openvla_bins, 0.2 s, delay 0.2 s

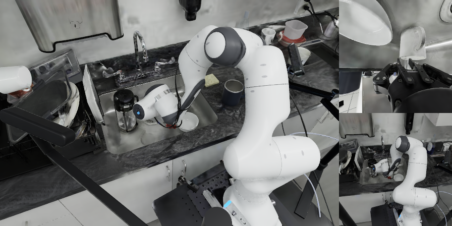R 45 -74 1251, 54 -21 82, -81 -39 44, 37. Camera 997, 0 -66 -75

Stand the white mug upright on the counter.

128 128 125 111 114 131 125
